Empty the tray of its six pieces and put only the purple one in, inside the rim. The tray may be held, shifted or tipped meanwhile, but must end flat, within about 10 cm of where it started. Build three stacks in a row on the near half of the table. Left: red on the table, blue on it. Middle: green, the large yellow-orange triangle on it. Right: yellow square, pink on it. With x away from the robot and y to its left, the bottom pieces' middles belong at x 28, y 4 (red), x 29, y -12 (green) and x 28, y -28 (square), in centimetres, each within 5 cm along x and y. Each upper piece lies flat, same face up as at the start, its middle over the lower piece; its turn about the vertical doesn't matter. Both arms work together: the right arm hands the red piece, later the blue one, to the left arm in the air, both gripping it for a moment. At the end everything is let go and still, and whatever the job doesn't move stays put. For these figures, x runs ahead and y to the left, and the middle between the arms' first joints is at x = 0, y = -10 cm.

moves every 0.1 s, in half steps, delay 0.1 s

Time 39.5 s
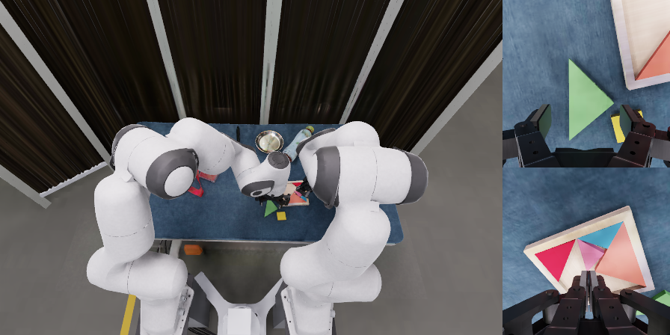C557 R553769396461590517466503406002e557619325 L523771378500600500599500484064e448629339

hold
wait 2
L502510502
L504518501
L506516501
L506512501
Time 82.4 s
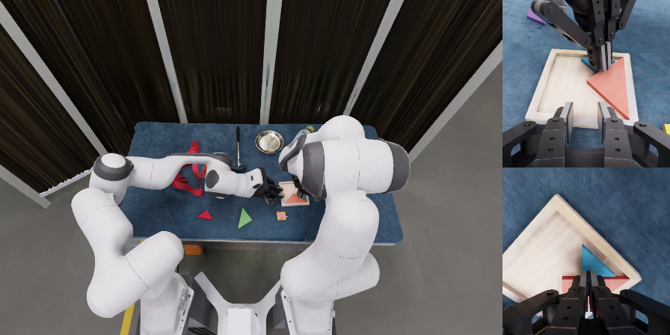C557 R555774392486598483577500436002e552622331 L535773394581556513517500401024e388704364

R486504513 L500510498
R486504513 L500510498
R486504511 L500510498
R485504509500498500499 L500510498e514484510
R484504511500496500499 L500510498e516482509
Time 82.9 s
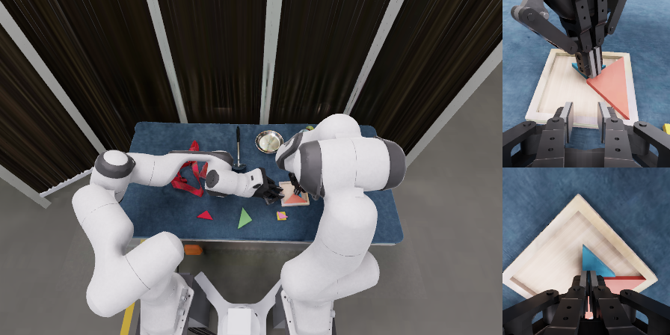C557 R551774395486597483577500437002e551623333 L535773394581557513516500401024e390701366

R491504506 L500510498
R496504503 L500510498
R500496500 L500510498
R500486500 L500510498
R503486504504490497521 L500510498
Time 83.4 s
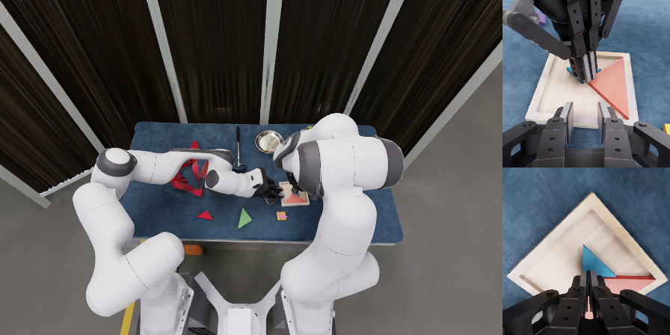C557 R550774396486597483578501438002e551623333 L535773394581557513516500401024e391699367

R508490509511478492521 L500510498
R510498512513474492517 L500510498
R511500514513476492508 L500510498e514486508
R510498512508486497500 L500510498e514486508
R508500511507488495500 L500510498
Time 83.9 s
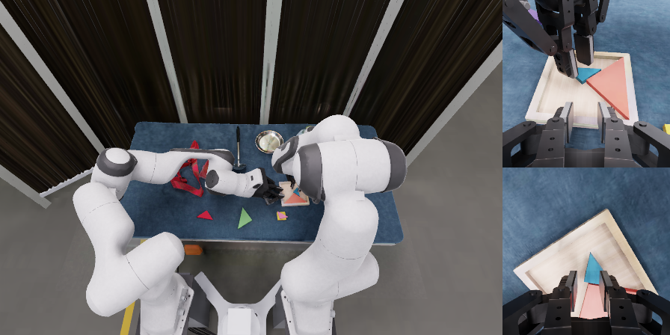C557 R551772399493599490588501453022e551622330 L535773394581556513516500401024e391699367

R506500509507486495500 L500510498
R508500513509484494500 L500510498
R507500505506490497500 L500510498
R508502509508486497500 L500510498
R506504511511478494500 L500510498
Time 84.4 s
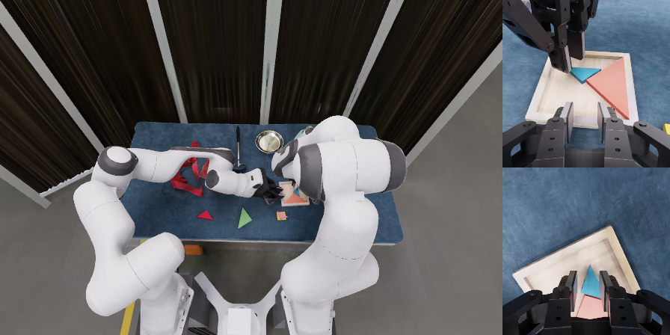C557 R553772402497600496593501464022e550622330 L535773394581557513516500401024e392697367

R505504507509486494500 L500510498e513488506
R502504500 L500510498e513488506
L500510498
L500510498
L500510498
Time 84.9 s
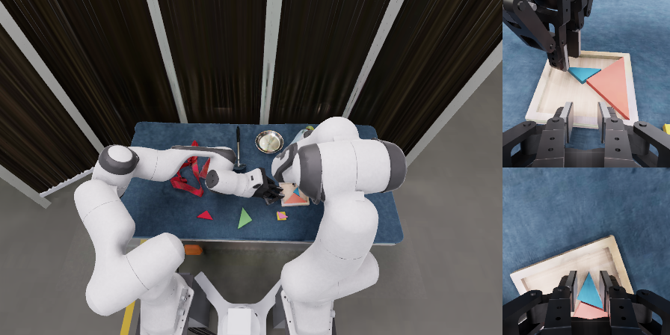C557 R554772403500600500596500472022e550622330 L535773394581557513516500401024e393696368

L500510498
L500510498
L500510498
L500510498
L500510498
R500506500 L500510498
R500512500498502500500 L500510498
R500516502 L500510498
R498512502 L500510498
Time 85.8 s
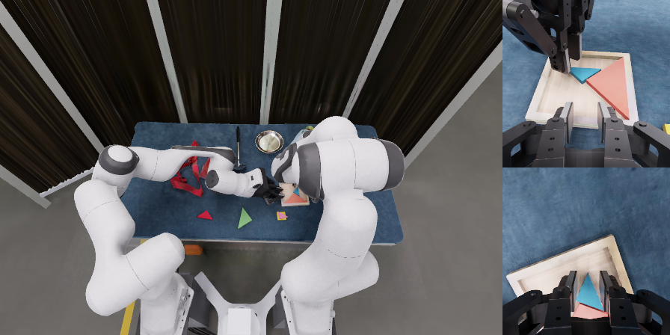C557 R554774403500600499596499471022e550622332 L535773394581557513516500401024e393696368

R498510500 L500510498
R498510500 L500510498
R500506500 L500510498
L500510498
L500510498
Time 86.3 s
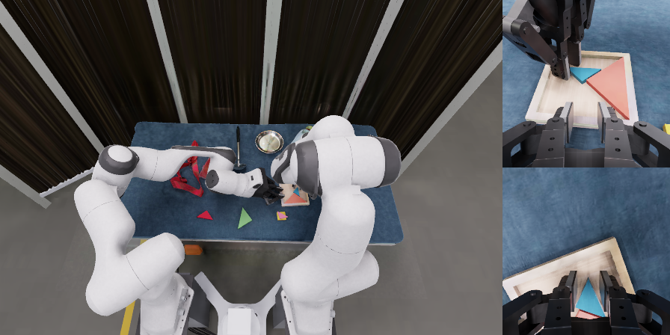C557 R554776403500600499596499471022e550624334 L535773394581557513516500401024e393696368

L500510498
L500510498
L500510498
L500510498
L500510498
L500510498
R500500500500502500478 L500496498
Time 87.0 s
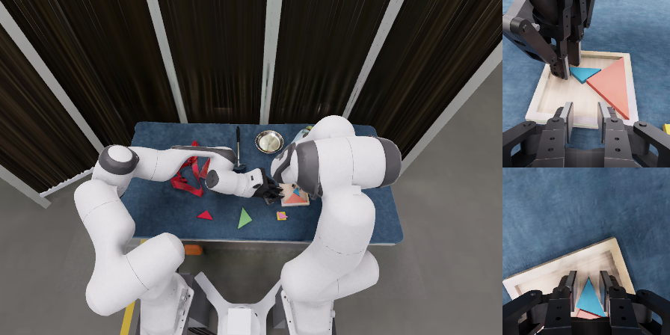C557 R554776403500600499596500471022e550623334 L535773394581557513516500401024e393695368

R500500500500502500478 L500482498
R500490500500500500482 L481464495
R500478500500500500490 L466446490
R495474497500512500490 L443452486
R493476495500526500490 L434464483500498500500
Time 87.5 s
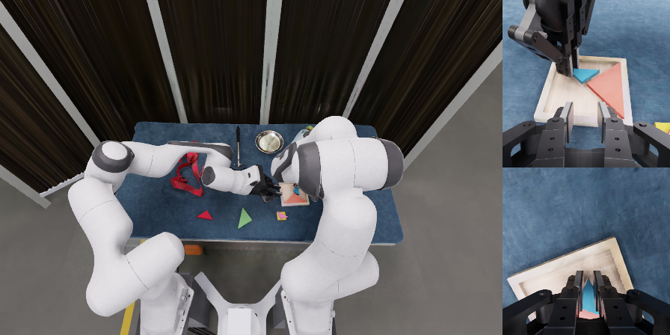C557 R553773403499600500595501469010e550622332 L531767393581558513516500401024e390688366

R491484494500524498490 L442474484e451470464
R482484491500524498490 L444476484
R474480488498528498490 L440476484
R469482487498524500490 L441478486500500502500
R470484489500524500490 L438478485
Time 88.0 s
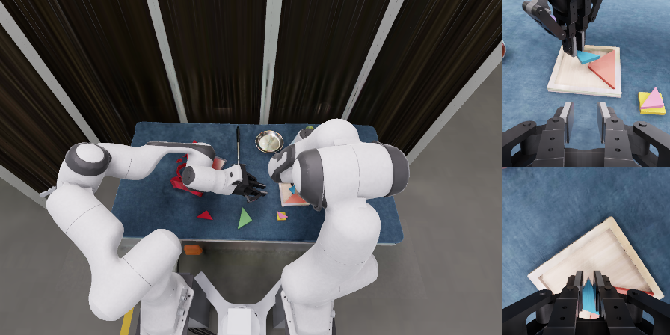C557 R548768401499600500585500447010e550620326 L514761390580558515518500402024e379678357

R471488487500526498490 L438480481
R471490487500524498490 L442482482e472464458
R469490487500524498490 L439484487502500500500e474464456
R472490489500528500490 L438486483
R469490487500524500490 L440486482500500500500
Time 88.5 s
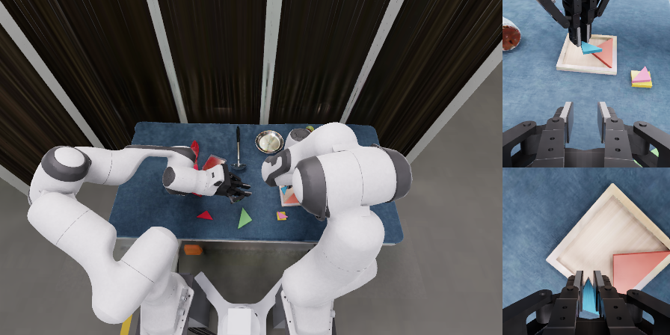C557 R540765398499600500570500429010e549618321 L498758387580557516519500402024e372669346

R465490488500524500490 L441482488
R467492486498528498490 L441484488500500500500
R469494487498524498490 L441486490
R463492486500528498490 L445488488
R456490483500536500490 L458490479500500500500
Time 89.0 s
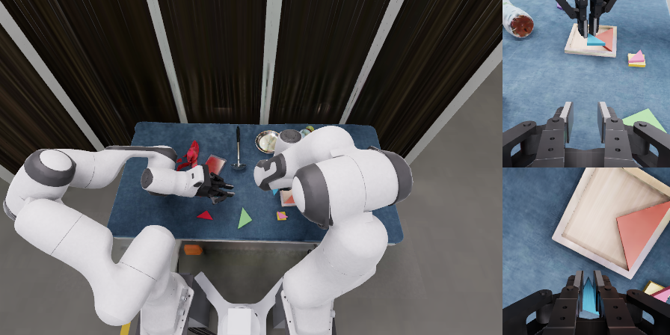C557 R531763395499600500549500413010e548617317 L481754385580557517521500402024e369659337

R447490479500538500490 L479494485
R448490481500538500490 L495496493
R452492482500538498490 L506496497
R450492483498538498490 L506496499
R450492483498536498490 L504496501
